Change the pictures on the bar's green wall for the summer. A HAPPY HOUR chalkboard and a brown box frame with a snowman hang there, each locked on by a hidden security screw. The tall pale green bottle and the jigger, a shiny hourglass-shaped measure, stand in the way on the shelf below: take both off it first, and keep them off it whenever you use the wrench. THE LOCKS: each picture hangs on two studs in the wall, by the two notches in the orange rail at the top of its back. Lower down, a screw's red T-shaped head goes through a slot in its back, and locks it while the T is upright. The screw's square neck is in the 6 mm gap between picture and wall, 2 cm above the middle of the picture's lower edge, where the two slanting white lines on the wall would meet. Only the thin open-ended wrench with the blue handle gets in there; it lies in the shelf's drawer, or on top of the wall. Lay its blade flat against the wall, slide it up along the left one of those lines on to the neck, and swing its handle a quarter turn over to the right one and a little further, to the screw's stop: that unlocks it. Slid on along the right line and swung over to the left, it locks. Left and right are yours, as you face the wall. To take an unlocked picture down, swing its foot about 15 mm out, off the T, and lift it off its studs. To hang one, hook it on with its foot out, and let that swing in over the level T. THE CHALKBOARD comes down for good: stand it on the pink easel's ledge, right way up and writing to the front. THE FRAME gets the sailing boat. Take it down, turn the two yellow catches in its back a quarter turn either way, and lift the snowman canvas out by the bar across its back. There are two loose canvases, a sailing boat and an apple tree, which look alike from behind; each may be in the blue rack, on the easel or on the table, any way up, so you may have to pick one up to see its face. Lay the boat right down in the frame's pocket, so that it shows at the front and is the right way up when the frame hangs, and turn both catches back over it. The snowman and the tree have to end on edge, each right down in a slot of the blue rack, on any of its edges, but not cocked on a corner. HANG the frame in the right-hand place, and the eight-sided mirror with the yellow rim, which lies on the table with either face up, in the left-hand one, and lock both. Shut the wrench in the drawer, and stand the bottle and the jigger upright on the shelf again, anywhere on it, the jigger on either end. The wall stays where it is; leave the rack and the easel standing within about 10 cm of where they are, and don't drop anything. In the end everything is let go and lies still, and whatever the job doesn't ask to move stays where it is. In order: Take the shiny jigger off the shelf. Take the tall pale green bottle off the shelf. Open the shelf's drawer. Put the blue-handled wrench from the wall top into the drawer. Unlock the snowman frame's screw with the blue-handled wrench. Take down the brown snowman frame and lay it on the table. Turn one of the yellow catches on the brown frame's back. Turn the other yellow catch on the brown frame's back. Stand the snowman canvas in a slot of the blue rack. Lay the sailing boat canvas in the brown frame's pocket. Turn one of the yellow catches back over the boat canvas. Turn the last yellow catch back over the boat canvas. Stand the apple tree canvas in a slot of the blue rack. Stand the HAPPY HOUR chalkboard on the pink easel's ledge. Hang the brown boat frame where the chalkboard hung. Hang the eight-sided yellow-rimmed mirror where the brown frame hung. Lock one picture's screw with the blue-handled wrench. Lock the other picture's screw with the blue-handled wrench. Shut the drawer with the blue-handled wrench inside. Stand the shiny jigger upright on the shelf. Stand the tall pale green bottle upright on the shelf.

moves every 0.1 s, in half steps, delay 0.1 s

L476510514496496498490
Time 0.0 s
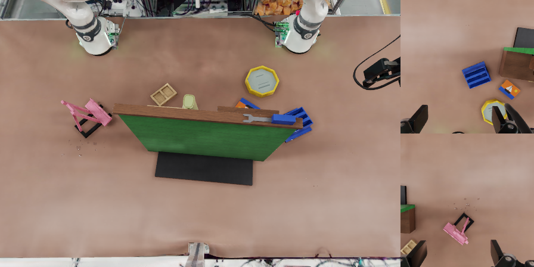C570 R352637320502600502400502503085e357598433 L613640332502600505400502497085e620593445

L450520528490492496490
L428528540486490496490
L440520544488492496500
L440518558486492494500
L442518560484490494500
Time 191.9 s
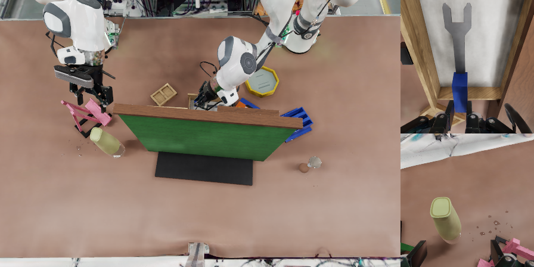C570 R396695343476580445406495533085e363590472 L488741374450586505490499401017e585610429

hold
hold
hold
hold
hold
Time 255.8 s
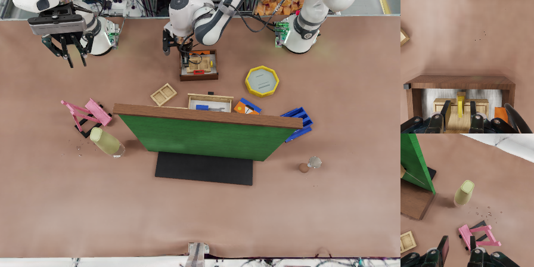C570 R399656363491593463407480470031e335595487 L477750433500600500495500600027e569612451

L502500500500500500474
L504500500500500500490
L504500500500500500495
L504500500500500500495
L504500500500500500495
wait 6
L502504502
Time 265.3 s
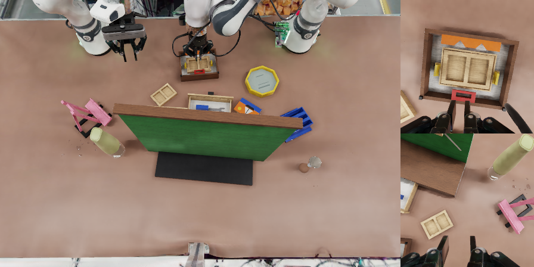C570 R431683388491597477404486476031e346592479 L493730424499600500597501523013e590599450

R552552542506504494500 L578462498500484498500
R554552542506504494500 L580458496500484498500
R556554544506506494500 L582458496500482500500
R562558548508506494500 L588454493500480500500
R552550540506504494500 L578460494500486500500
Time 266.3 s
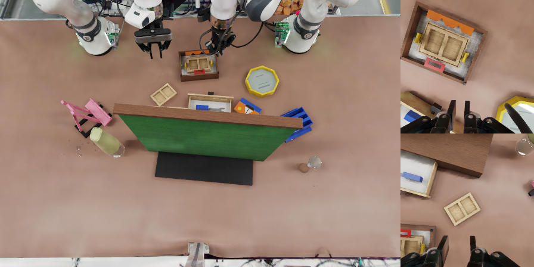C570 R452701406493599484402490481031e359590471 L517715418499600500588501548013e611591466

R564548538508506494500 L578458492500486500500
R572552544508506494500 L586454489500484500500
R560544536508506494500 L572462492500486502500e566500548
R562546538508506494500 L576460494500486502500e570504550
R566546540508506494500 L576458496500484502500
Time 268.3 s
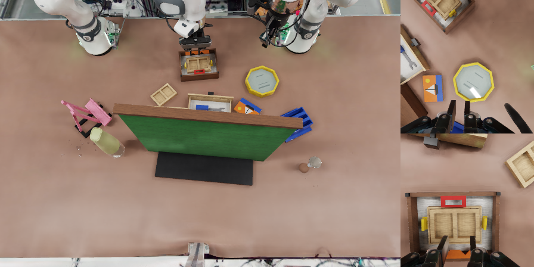C570 R487734433497600500401497490031e393599454 L559688408497600502562500579013e642597493

R518524502 L542486492494492496500
R516520500500502496500 L540488494496492496500
R516518500 L538488494496494496500
R514518498 L538488494496494496500
R514518498 L536488494494494496500
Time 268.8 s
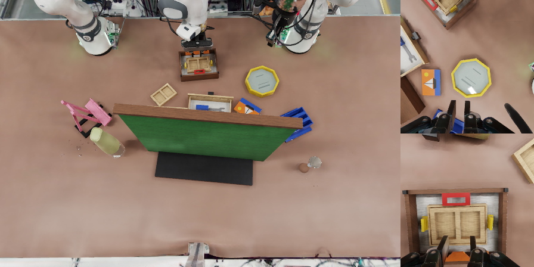C570 R489737434498600501400498491031e396601452 L563686408497600502559500581013e643598495

R512514498 L530490494494496496500
R512508496 L526494496494498496500e516510512
R510504494 L524496498496498496500
R508502492496500494500 L520498498496498496500
R508500492496500496500 L518498500496500496500
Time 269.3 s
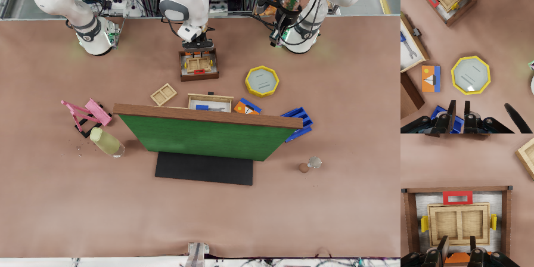C570 R490739435498600502400498491031e397602452 L565685407497600501557501582013e644598496

R506502492 L516498502496500496500
R502502494 L512498504
R502502496 L508498504
L504500504
hold
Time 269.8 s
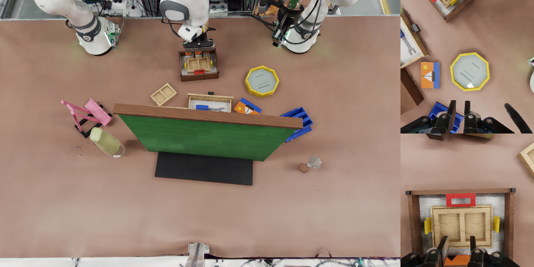C570 R491739434499600500400499491031e397602451 L567685407499600500557501582013e645599497

R496500498
R496500498
R496500498
hold
hold
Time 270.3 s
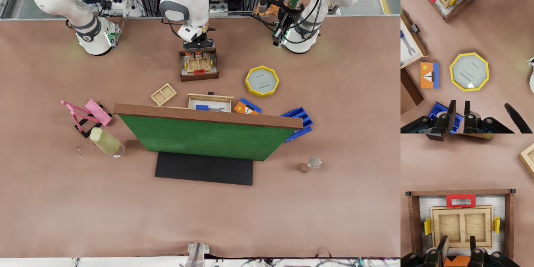C570 R491739434499600500400499491031e398602451 L567685407498600500557501582013e646600497

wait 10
R500516500
R500534498500498498500
R500550498
R500560498
R502552496
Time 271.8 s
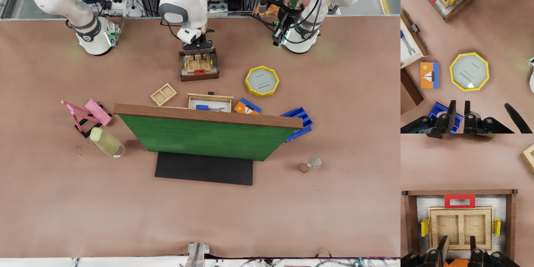C570 R490744434500600500401500490031e399603450 L567685407498600500557501582013e646600497

R504536496
R506520494
R506508492
R506504490
R506512490
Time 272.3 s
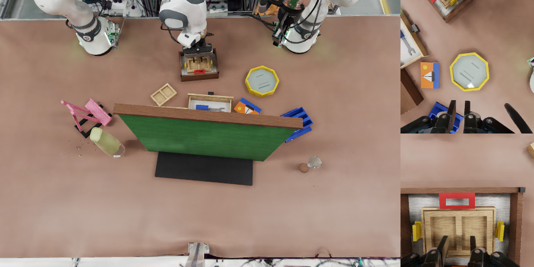C570 R490748435500600501401500489031e401605449 L567685407498600500557501582013e646600497

R506518490
R506526494
R506530496
R508528498
R508526498
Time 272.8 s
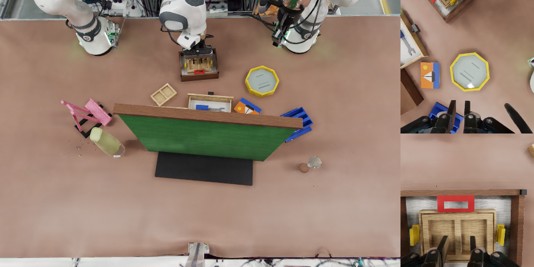C570 R489751434500600500401501490031e402606448 L567685407498600500557501582013e646599497

R508524498
R508520496
R510520496
R510520496
R510516498
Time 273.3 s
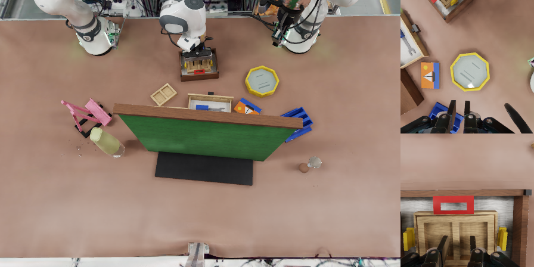C570 R489753434501600501401501490031e403607447 L567685407498600500557501582013e645599497

R510512498
R510508498
R510506496
R510506496
R510506498
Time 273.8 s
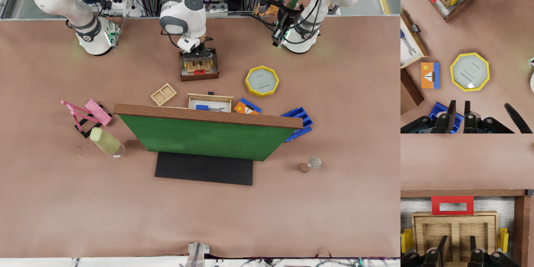C570 R489754434500600500401500490031e404608447 L567685407498600500557501582013e645599497

R510506498
R506504500
hold
hold
hold
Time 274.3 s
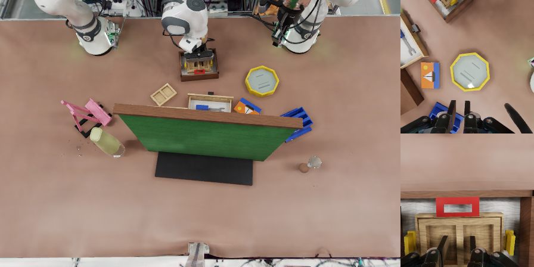C570 R491755434500600500400500490031e405609447 L567685407498600500557501582013e645599497

R496498500
R496498500
R496498500
R496498500
R496498500
R496498500
R496498500
R496498500
R498498500
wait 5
R498496500500498500469
R498496500500498500469
R498496500500500500470
R498496500500500500485
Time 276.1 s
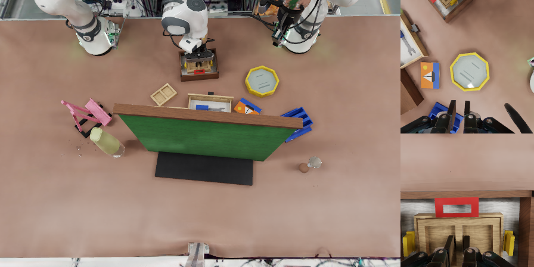C570 R491755434500600500400500490009e406609447 L567685407499600500557501582013e645599497

R498496500500500500491
R500496500500500500491
R500496500500500500491
hold
hold
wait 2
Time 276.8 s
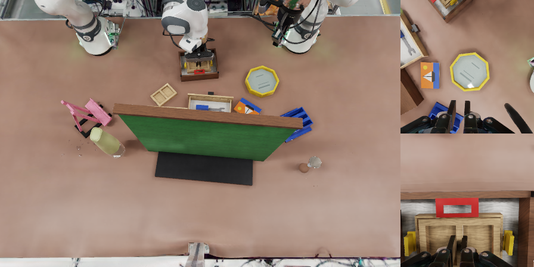C570 R491755434500600500400500490009e405609447 L567685407499600500557501582013e645599497

R500498500
R500494500
R500490500
R500488502
R500486502
R500488502
R498488502
R498488502
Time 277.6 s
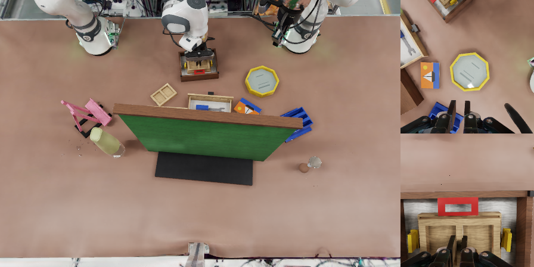C570 R491752433500600499401500490009e404608448 L567685407499600500557501582013e645599497

R498488504
R498488504
R498488506
R498488506
R498488508
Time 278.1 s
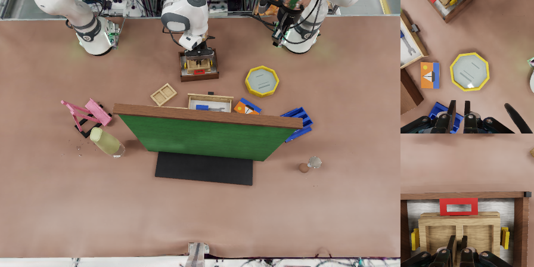C570 R491750433500600499400500490009e403607448 L567685407499600500557501582013e645599497

R498488508
R498488508
R496490508
R496490508
R496490508
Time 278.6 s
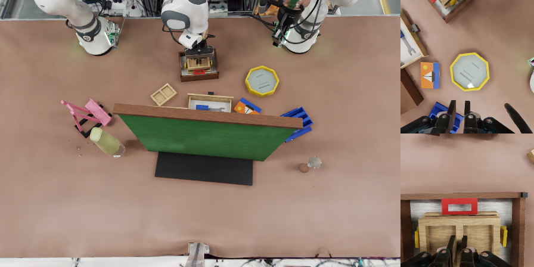C570 R491748432500600498401499490009e402606449 L567685407499600500557501582013e645599497

R496488510
R496488510
R496464512
R496442512
R498448510
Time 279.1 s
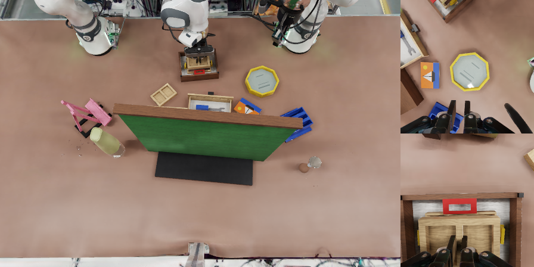C570 R491744432499600498400499491009e400604450 L567685407499600500557501582013e645599497

R498462510
R498484510506498498491
R496500512506498500491
R496506512506496500491
R496506512506496500491
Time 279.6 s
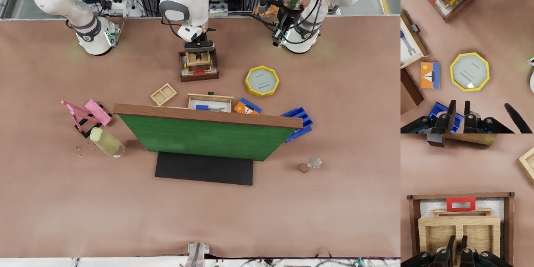C570 R491739432499600498400499491009e397602451 L567685407499600500557501582013e645599497

R498506510
R500504506
R502502502
R504500500
R504500500
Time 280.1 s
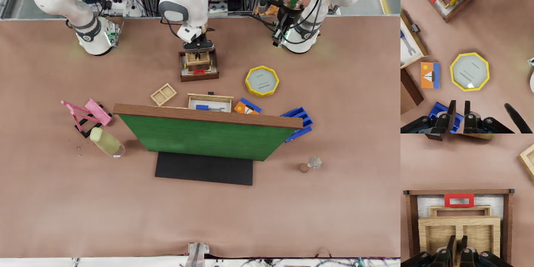C570 R490740434499600500401499489009e397602451 L567685407499600500557501582013e645599497

R504500500
R504500500
R504500500
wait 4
R508460486510510496491
R516420474522518492491
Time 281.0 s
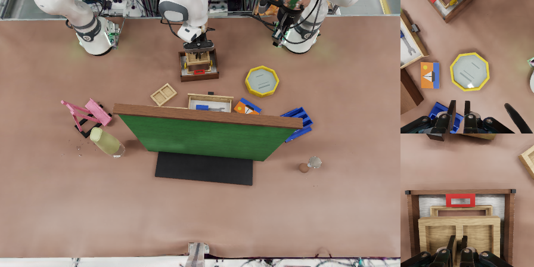C570 R491739434500600501400500491009e396601451 L567685407499600500557501582013e645599497

R524378458528522488491 L458496518482500506523
R524350446532524488491 L418492536464498514523
R526340448534526488491 L380488555448496520522
R528340452536526488491 L366490575440496526509
R536360444546532484491 L370490583438496530500e554552562
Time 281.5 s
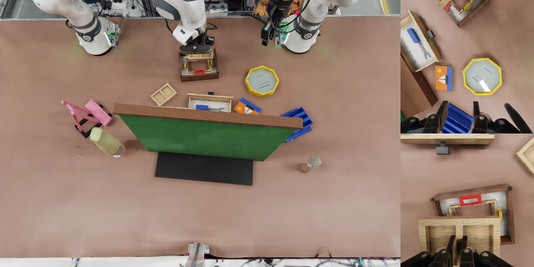C570 R495718426511597519401510507009e389598451 L555683409495599484556516581036e646601500

R546380434556540480491 L378490579438496530500e542548556
R554416418566546478491 L382490571438496530500
R559448406570550476491 L384488563438496528500
R550480428552534484491 L382488559438496528500
R538504456532516492491 L382484551436494526500
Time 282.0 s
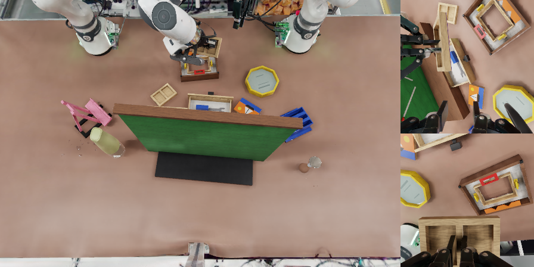C570 R501698413536582545410517540009e385598446 L528681425480584449548554569036e646606510

R530510486516504498491 L398508501448494522500e406524571
R524502504508500502491 L412528457458496516500e376512553
R518494506506498502491 L446524446476498510500
R516492506 L470520460490500506500
R512496502 L482510486
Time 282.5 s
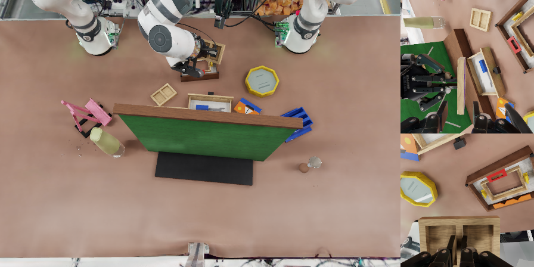C570 R504698410540576551412516545009e387601440 L512685423475563426539576552036e631610521

R508502496 L486502504
R504508494 L486502510
R500508494 L488502510
R498504496 L492506508
L494506506
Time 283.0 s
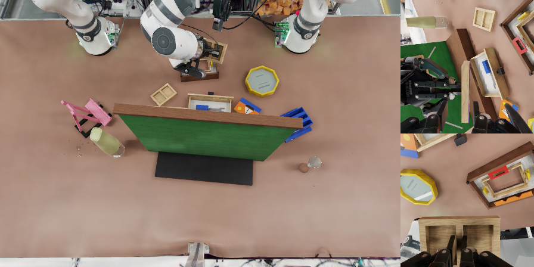C570 R506699409539575552412514546009e389602439 L511684423473562426539577551036e628610521

R496498502 L498506506
R496498502 L500504504
R496498502
R496498500
R496498500
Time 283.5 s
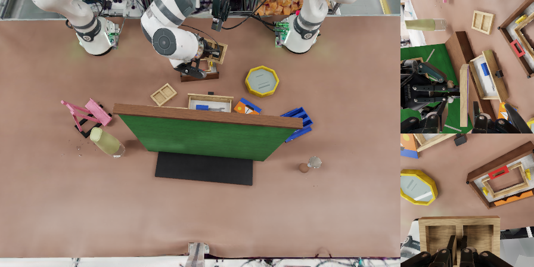C570 R506699410539575553412514546009e389602439 L510686424472563427539577551036e628609520

R496498500 L504498498
R496498500 L504498498
R494498500 L504498498
R494498500 L504498498
R494498500
R494498500
R494500500
R494502500
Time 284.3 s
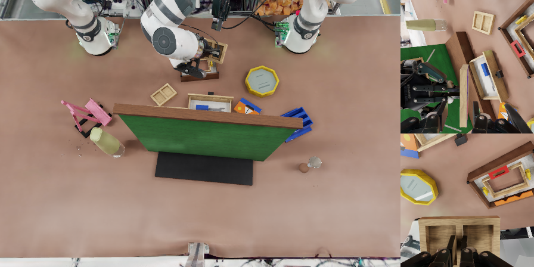C570 R506698409539576552412514546009e389602439 L510685424472563427538577552036e628609520

R496504502
R496504502
R496504502
R496502502
hold
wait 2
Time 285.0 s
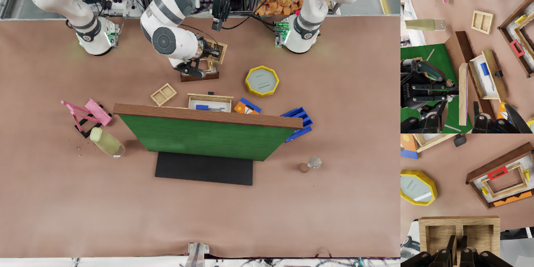C570 R505698410539576552412514546009e389602439 L510686424472563427539576552036e628609520

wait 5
L498508488502500500500
L494516478
L490524466504500498500
L486530460
L482530466506500498500
L482528480506500498500
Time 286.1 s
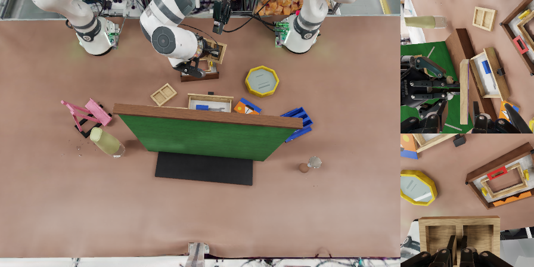C570 R505698410539576552412514546009e388602439 L511687420473563427539577551036e627609520

L482522492506502500500
L480516498
L480512500
L480516494
L482520486
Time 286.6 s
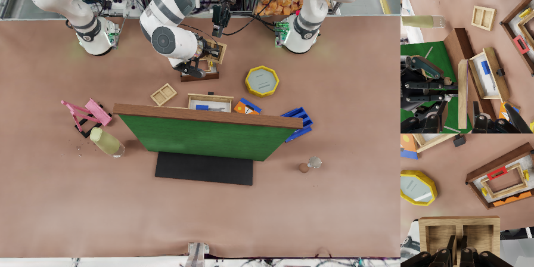C570 R505698410539576552412514546009e388602439 L510689418473564428539576552036e623608519

L482522482
L482520482
L484514486
L482512488
L482510490
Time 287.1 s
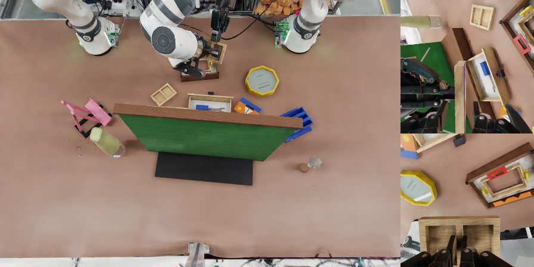C570 R505698410539576552412514546009e388602439 L509692415473564428540575552036e618607518

L484510492
L484508492
L486508492
L486506494
L488504496e488490484
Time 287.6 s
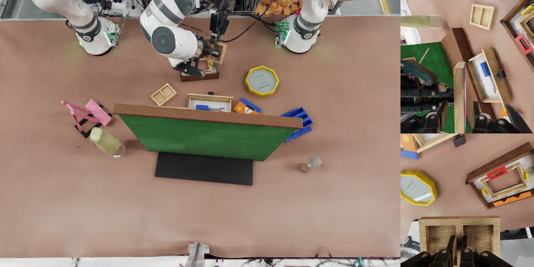C570 R505698410539576552412514546009e388602439 L508693414473564428540575552036e616607517

L488502498e490490484
L488502500
L490500500
L490498498
L492498498502498502464
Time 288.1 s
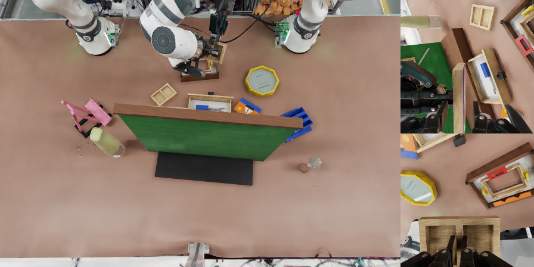C570 R505698410539576552412514546009e388602439 L508694414473564428540575552036e615606516

L494500498502498500464
L498500498502498500465
L500502500502498500482
L502500500500500500486
L502500500500500500486
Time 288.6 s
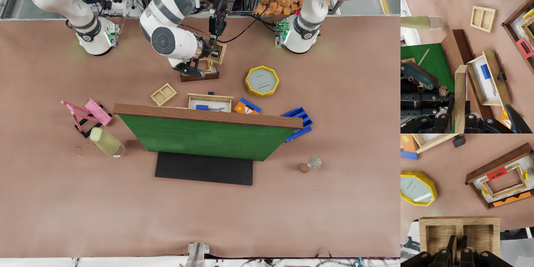C570 R505698409539576552412514546009e388602439 L507694413473565429539575553014e614605515

L502500500500500500486
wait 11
R502500502500500500522
R502500502500500500522
R502500502500500500522
R500500498500500500513
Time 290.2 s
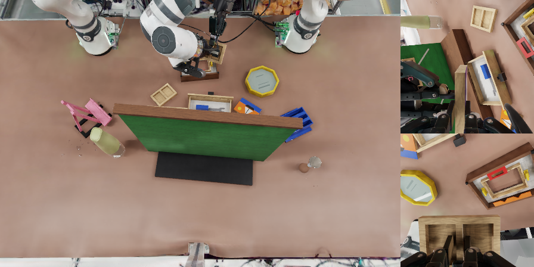C570 R506698410539576552412514545029e388602439 L507694413473565429539575554014e614605515

R498502494
R496502492
R496502492
R496502494
R496502494
R498502496
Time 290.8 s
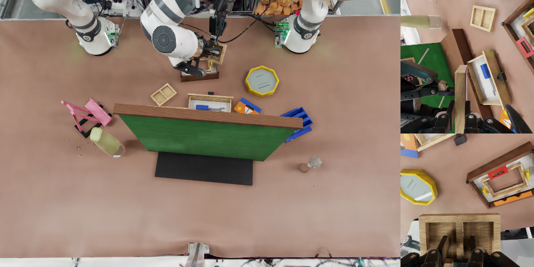C570 R506698410539576552412514546031e388602439 L507694413473565429539575554014e614605515

hold
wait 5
R496494496
R492486492
R488480486
R486472484
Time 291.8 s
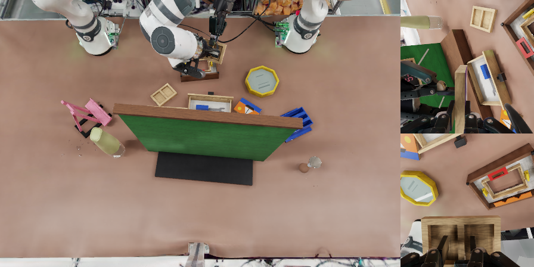C570 R505698409539576552412514546031e388602439 L507694413473565429539575554014e614605515

R476454472
R464436462
R466446470
R474462480
R482482494
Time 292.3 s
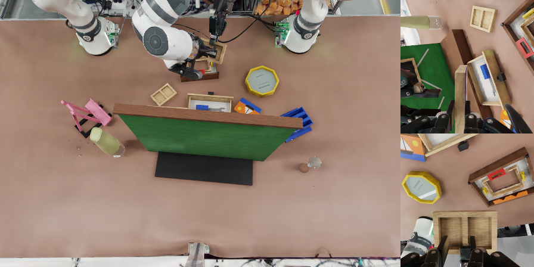C570 R502690403540575552413515546031e386601439 L507694413473565429539575554014e614605515

R488496502
R490500504
R490500502
R492498502
R494498502
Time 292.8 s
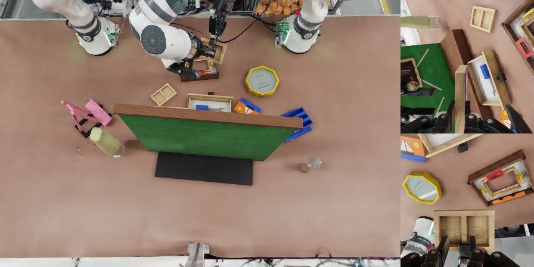C570 R501689403539576552412514545031e386601440 L507694413473565429539575554014e614605515

R496496502
R498496502
hold
hold
hold
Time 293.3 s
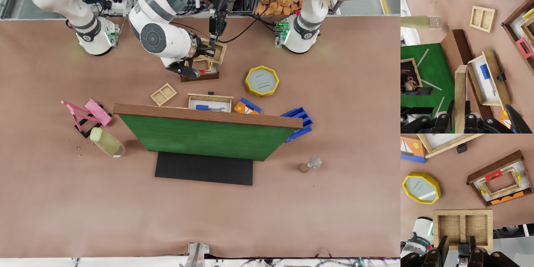C570 R501689403539576552412514546031e385600440 L507694413473565429539575554014e614605515

hold
hold
R468498498
R440494494
R414488493
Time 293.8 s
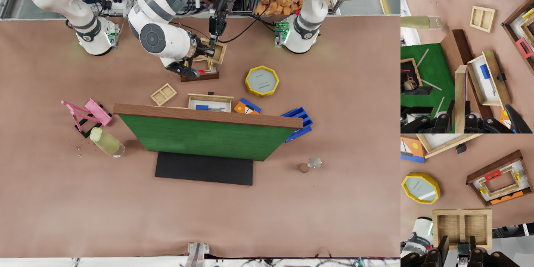C570 R499689403539576552412513546031e385600441 L507694413473565429539575554014e614605515

R426488494
R420486496
R416486497498498494500
R406486495498498494500
R422488496498498494500
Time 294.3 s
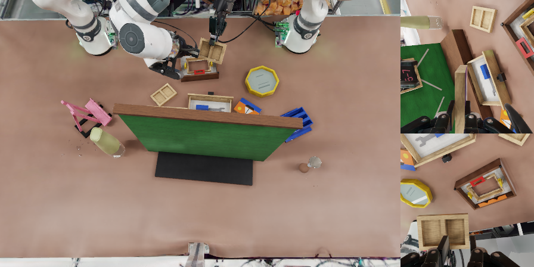C570 R485687401538577552412511547031e378596445 L507694413473565429539575554014e615605515

R422484496498498494500 L526506484506492500490
R420484496498498492500 L552512470514484500490
R412482497498498492500 L574520458520478502490
R426484496498498492500 L564524468520480500490
R422484494498498492500 L566534472524480502490
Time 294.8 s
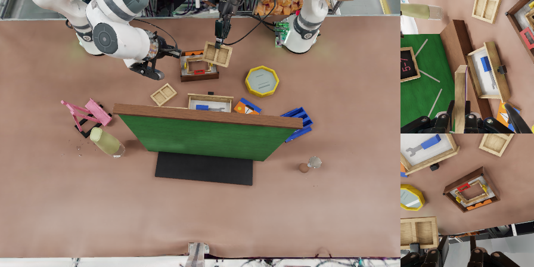C570 R468684399538577552412511547031e372593452 L515694407477567429533573559014e617604513

R420482494498498494500 L566540472528478502490
R410482495498496494500 L574542468532476502490e520464438
R424484494498496494500 L560538476528480500490e518466442
R422484494498496494500 L558540476530480502490
R420484494496496494500 L560542474530480502490
